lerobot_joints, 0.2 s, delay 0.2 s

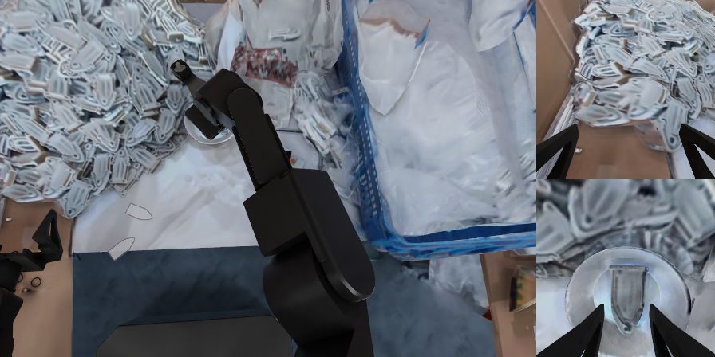R joints -61 9 50 -34 -40 25 65, 638 -126 52, 23 16 -96, 67 -74 4, 44. L joints -4 -5 0 104 4 1 -31, 451 220 71, 94 -2 -35, -2 -100 -1, 99. Camera 326 -181 685, 27 -7 -96, -8 -100 5
{"right_j1.pos": -60.5, "right_j2.pos": 9.0, "right_j3.pos": 49.8, "right_j4.pos": -33.9, "right_j5.pos": -40.0, "right_j6.pos": 25.4, "right_j7.pos": 64.8, "right_grip.pos": 44, "left_j1.pos": -3.6, "left_j2.pos": -5.0, "left_j3.pos": 0.3, "left_j4.pos": 104.1, "left_j5.pos": 4.5, "left_j6.pos": 0.7, "left_j7.pos": -31.1, "left_grip.pos": 99}

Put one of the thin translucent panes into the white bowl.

{"right_j1.pos": -56.1, "right_j2.pos": 10.2, "right_j3.pos": 48.5, "right_j4.pos": -52.5, "right_j5.pos": -41.5, "right_j6.pos": 17.6, "right_j7.pos": 78.1, "right_grip.pos": 45, "left_j1.pos": -3.6, "left_j2.pos": -5.0, "left_j3.pos": 0.3, "left_j4.pos": 104.1, "left_j5.pos": 4.5, "left_j6.pos": 0.7, "left_j7.pos": -31.1, "left_grip.pos": 100}
